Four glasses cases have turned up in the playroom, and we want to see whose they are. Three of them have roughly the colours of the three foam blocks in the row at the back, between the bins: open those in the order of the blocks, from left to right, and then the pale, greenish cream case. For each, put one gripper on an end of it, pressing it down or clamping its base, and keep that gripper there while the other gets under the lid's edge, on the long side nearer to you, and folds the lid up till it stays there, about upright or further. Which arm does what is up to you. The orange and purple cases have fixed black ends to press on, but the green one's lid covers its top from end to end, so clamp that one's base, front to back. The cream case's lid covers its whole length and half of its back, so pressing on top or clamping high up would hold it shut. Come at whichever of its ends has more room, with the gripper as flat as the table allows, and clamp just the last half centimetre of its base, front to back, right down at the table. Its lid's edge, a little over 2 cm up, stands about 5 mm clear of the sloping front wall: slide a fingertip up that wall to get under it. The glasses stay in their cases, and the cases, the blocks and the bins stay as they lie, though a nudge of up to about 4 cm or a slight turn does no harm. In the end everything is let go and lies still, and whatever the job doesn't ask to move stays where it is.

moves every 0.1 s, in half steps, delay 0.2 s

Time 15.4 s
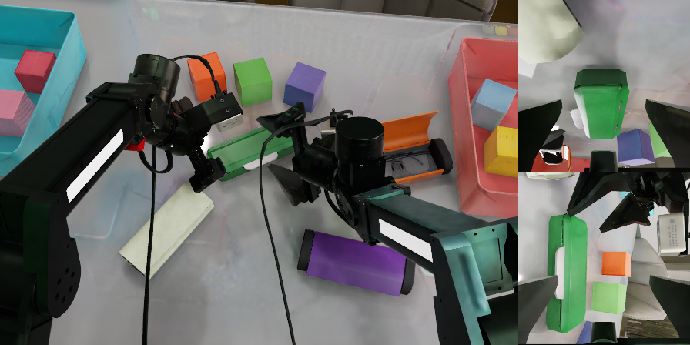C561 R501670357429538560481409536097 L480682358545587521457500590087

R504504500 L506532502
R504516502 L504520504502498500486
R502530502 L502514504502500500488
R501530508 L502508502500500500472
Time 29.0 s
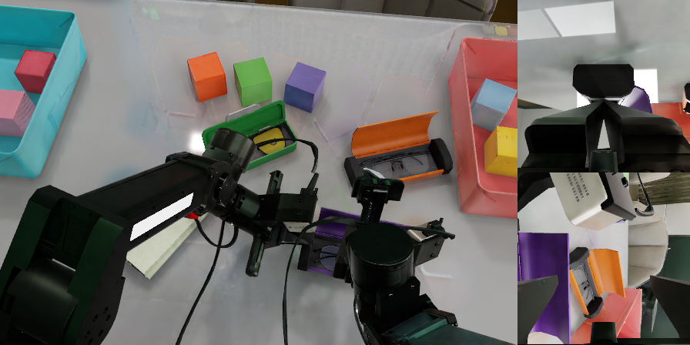C561 R534658326502544590509411544097 L518682318577561481524500597000

R500496500 L492518501501498508500
L492518501501498508500
L492518501501498508500
L490518501501498508500
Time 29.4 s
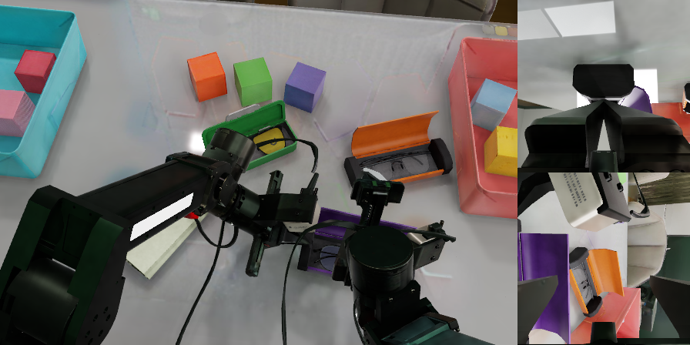C561 R533657325502544590509411544097 L518682318577561481524500597000

L492518501501498508500
L492518501501498508500
L492518501501498508500
L492518501501498508500
L492518501501498508500
L492518501501498508500
L492518501501498508500
L492518501501498508500
L492518501501498508500
R491492493 L488494501500496504500
R483486485500494500500 L484472501502494500500
R459488481500482498500 L462462497500482496500
R440498480498472498500 L444452496499472488500
R449504483498476498500 L462446505503478482500
R447506488498474498500 L466446508507478481500
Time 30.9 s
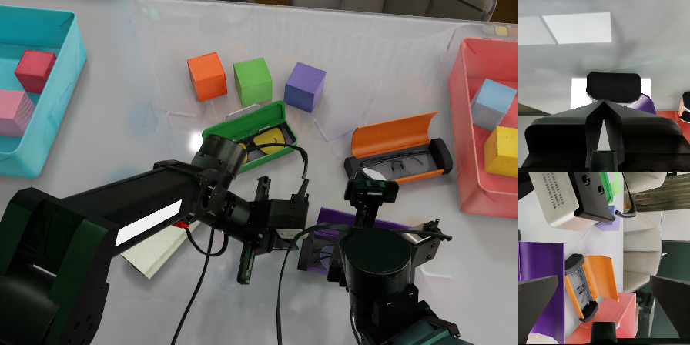C561 R529654323497543590507410543097 L511682316575565486516502599000

R437508490500468498500 L456450497507472480500
R441508492500470498500 L462454499505478482500
R440508496500470498500 L457454509507476481514
R432508499502468498500 L450456499507472480511
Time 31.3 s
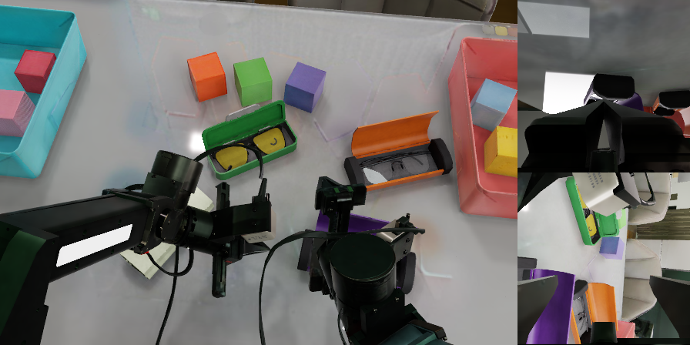C561 R518655321482544588499410545097 L500678314578563502498500600000

R442508496502472498500 L460460501507478481508
R440508496502470498500 L460460507509478481520
R434510499502466498500 L450460499509474481520
R442510496500472500500 L458462501507478481510
